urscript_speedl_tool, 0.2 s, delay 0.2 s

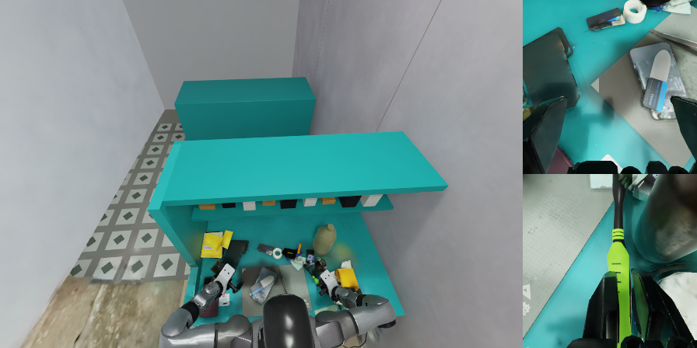R 272 1088 284, -38 77 51, 80 0 60, 12. L -121 979 284, 49 68 55, 75 -1 -66, 81. Camera 1131, 0 74 67, 100 1 0

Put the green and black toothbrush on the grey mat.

speedl(in_tool([0.077, -0.082, -0.020, -0.01, -0.01, 0.01]), a=5) # right
rq_move(255) # right
speedl(in_tool([0.000, 0.000, 0.000, 0.00, 0.00, 0.00]), a=5) # left
rq_move(0) # left
